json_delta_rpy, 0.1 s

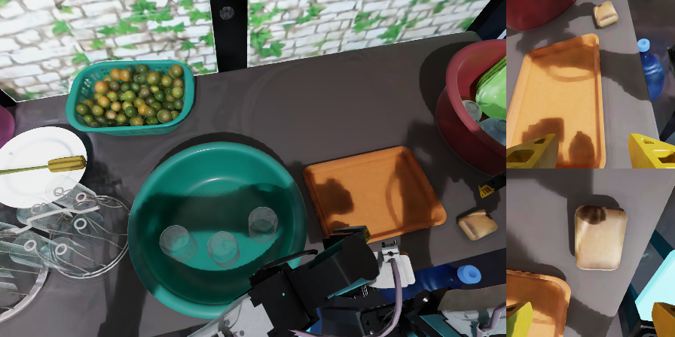R 165 -551 110, -1 6 -100, -97 -24 0, 81. L 143 -216 165, 19 -82 -55, -95 -1 -31, 46. Camera 103 9 700, 42 -9 -90, -21 -98 0

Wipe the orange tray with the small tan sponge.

{"right": {"position": {"x": -0.2, "y": -3.5, "z": -11.5}, "rotation": {"roll": -0.2, "pitch": -0.1, "yaw": -0.7}, "grip": 0.85}, "left": {"grip": 0.48}}
